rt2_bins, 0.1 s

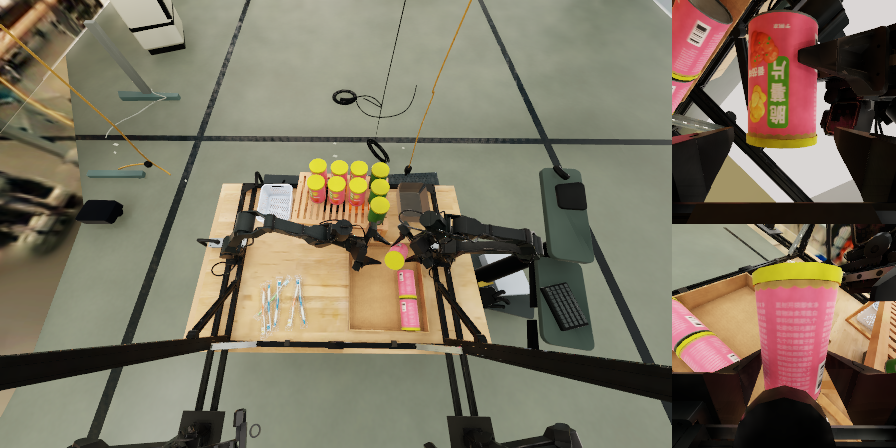R -31 -237 167, -28 72 -64, 77 57 30, 68. L -45 -167 209, -27 -95 -18, 66 -32 68, 79. Camera -287 -8 1014, 40 2 -91, 1 -100 -1

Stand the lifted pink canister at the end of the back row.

0 128 128 128 128 128 128 71 127 124 127 128 128 128 0
